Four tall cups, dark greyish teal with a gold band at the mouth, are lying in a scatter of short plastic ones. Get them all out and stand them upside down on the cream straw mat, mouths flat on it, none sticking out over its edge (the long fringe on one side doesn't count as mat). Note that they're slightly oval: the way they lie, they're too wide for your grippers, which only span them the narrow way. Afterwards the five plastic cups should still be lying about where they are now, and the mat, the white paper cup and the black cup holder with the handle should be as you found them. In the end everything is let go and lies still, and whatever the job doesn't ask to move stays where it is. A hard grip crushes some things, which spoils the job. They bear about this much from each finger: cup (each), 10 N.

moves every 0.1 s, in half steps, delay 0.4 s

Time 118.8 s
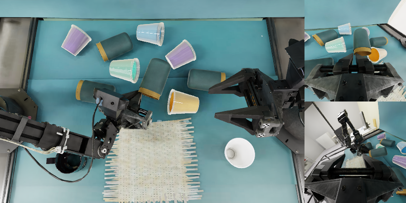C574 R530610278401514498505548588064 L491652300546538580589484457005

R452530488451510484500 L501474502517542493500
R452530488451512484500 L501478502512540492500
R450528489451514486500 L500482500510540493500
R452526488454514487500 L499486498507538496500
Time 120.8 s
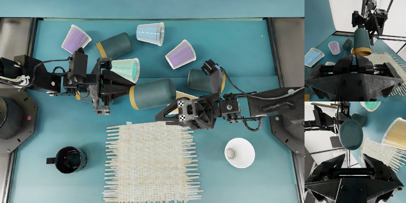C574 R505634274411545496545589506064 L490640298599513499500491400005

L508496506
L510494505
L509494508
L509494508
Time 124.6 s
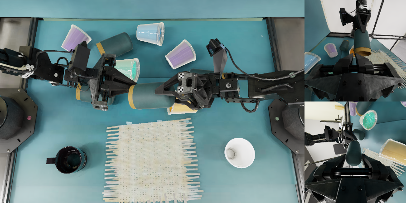C574 R505631289410544508544590500056 L491640298599511488489491401005

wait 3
L500500500501500502520
L500500500500500500520
L500498500502500499512
hold
R503504501
hold
R502504499
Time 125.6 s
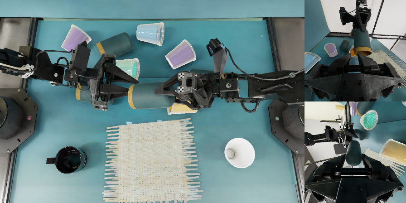C574 R505631289410543508543590501056 L490640298599511488489491401023

R511494494500498494500 L488496502501502502500
R519486488501496489500 L475498502
R516474465501490477500 L450494508504504505500
R506466439502482466500 L428498504505506509500
R484474409503476455500 L408502500510504518500
R464482392500472448500 L393506494517504526500
R454502382502474441500 L392512490522502531500
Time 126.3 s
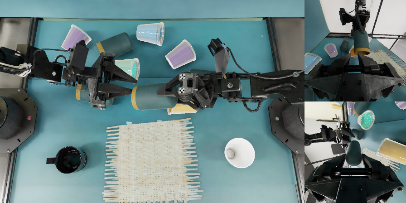C574 R507632288413549507550587501056 L489639299598512487488492401024

R450510382504476440500 L396514491524498530500
R449514386509478443500 L398524488524496528500
R452514394510480444500 L396528491525494526500
R455514405509482449500 L397544493525492526500
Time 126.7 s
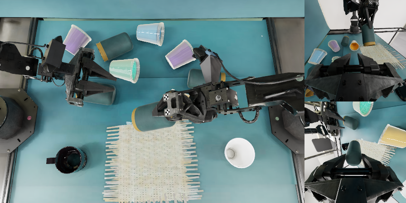C574 R504630274431573497572568510056 L473637299596522486486499401024

R458510413509486455500 L397556493522492524500
R462516420506486460500 L412562492515496522500
R468522426507486464500 L429562493509498520500
R477540442504490473500 L447556492502502518500
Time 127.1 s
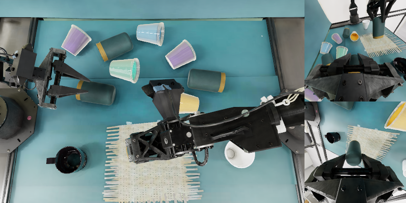C574 R496635255463593495590537524056 L455639298592538493487514402024

R484554457503492482500 L459550490499504517500
R491546471501494491500 L470540491498502513500
R494528481501496496500 L478534490495502510500
R496502489 L487524492492500507500
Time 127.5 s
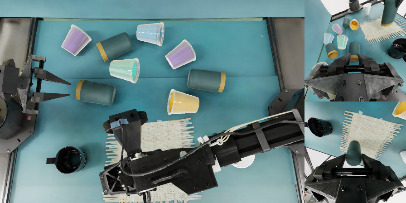C574 R489643242489599498594511532056 L441647298588548501487526404024

R498498488 L493518490491500505500
R499498492 L497512490492500502500
R499498492 L497512490490500503500
R501498489 L497512490490500503500
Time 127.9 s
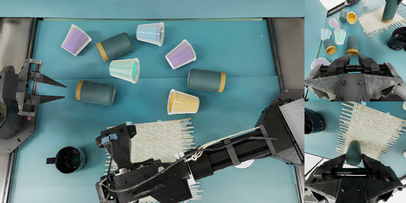C574 R488652238497600500594503534056 L436651298585553502484528405024

R499496492 L498510492492498501500
R501496489 L498508492494500502500
R501496491 L499504496
R501496489
